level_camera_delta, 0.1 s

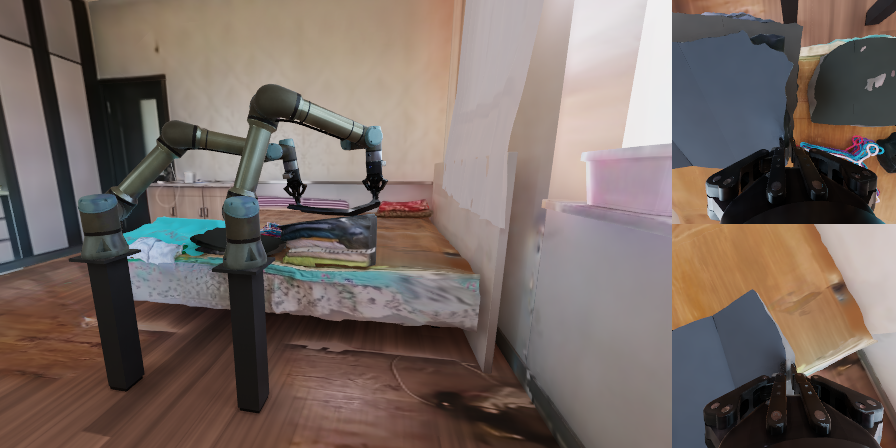R 192 120 1362, 9 99 10, 81 -1 -58, 10. L -207 156 1519, 15 98 12, -96 12 24, 10. Camera 438, 0 18 98, 100 0 0

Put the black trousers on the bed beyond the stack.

R505502515500499499490 L504499512500498497490
